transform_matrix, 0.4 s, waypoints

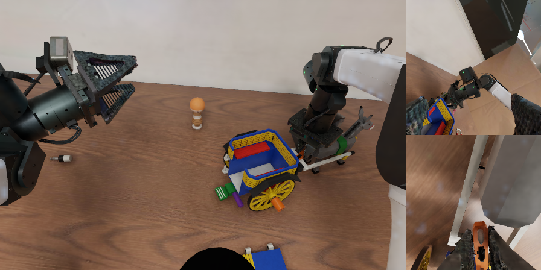R 429 -219 77, -1 0 -100, -68 -73 0, 12. L 340 155 314, 68 -73 10, -41 -26 87, 77. Camera -25 2 567, 70 4 -71, 9 -100 3
right matrix: 0.734 -0.679 -0.007 0.429 -0.679 -0.734 0.002 -0.219 -0.006 0.003 -1.000 0.077; gripper: 0.012
left matrix: 0.607 -0.413 0.679 0.340 0.634 -0.264 -0.727 0.155 0.480 0.871 0.102 0.314; gripper: 0.077

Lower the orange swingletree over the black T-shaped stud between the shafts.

right matrix: 0.999 -0.032 -0.006 0.435 -0.032 -0.999 -0.004 -0.206 -0.006 0.005 -1.000 0.078; gripper: 0.000
left matrix: 0.606 -0.415 0.679 0.340 0.634 -0.264 -0.727 0.155 0.481 0.871 0.104 0.314; gripper: 0.078
